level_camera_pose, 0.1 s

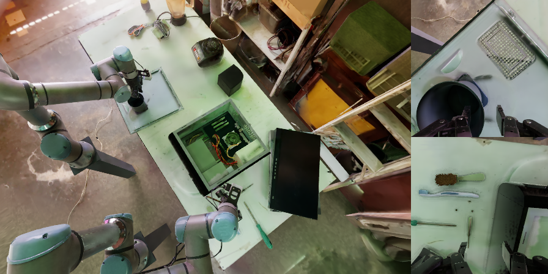R 107 940 -9, 17 95 25, -61 -10 79, 54. L -389 1090 584, -3 99 -15, 21 15 97, 41. Camera 1158, 0 96 28, 100 0 0
R527735248517595525439490579054 L403773396497599485521515597041

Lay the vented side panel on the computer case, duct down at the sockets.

L402775395497599485521515597042
